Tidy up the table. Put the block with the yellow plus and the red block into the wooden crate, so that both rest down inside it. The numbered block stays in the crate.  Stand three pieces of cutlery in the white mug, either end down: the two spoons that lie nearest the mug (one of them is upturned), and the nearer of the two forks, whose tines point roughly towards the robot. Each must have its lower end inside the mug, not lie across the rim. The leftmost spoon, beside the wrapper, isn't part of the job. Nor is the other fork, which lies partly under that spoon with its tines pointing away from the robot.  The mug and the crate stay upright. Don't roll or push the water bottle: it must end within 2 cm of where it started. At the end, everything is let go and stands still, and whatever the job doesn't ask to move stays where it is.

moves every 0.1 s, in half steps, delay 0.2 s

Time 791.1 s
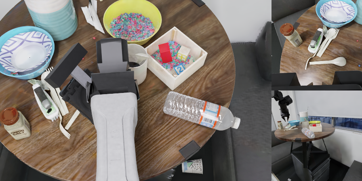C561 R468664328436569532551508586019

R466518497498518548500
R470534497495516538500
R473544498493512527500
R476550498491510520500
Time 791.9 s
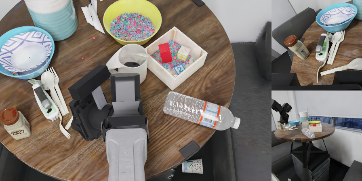C561 R462672326422550538556529578019

R489540486488502503500
R490538487489500502500
R489538486489500502500
R489540486489500502500
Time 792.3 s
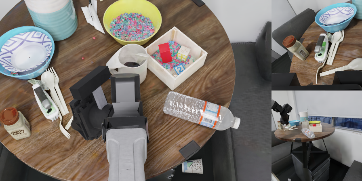C561 R462673326422549539557529577019

R491534485489500502500
R494522490492500502500
R496506498
R499496503
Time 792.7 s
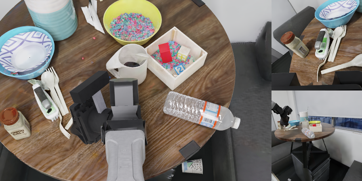C561 R460678324422551536556534575019

R499496503
hold
hold
hold
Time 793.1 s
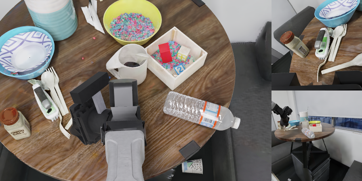C561 R460678324421550536556534575019

R496502509503502501500
R493502519507504500500
R479518520504504500500
R471532518
R471538513
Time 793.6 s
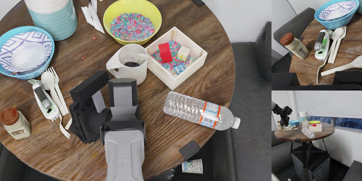C561 R459677326421548538556533576019

R478538511498504497500
R487530513
R492524514500504496500
R496522512500504496500
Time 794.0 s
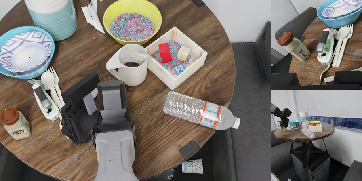C561 R453683326420548536554534576019

R497518511500504496500
R497516511501504495500
R497516511501504495500
R497514511501504495500
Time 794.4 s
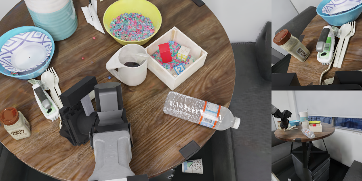C561 R452685326420548535554535576019

R501514509500504496500
R503512510501504495500
R506510510501504495500
R506510510501504495500
